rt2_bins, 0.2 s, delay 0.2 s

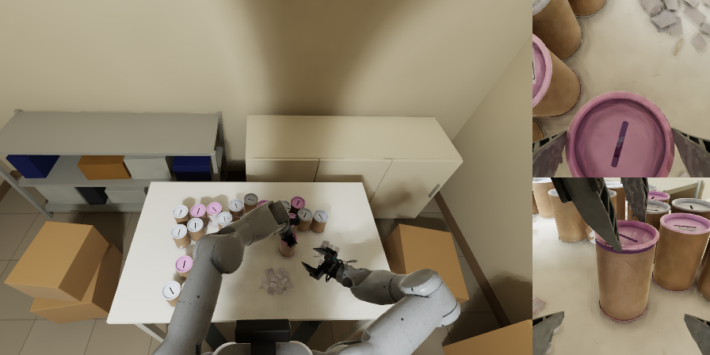R 437 -216 106, 63 66 -41, 72 -69 0, 81. L 517 -132 118, 13 -32 -94, -92 -38 0, 71. Camera -50 16 1208, 64 -4 -77, -2 -100 3

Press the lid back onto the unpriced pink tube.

0 128 128 128 128 128 128 0 128 128 128 128 128 128 47
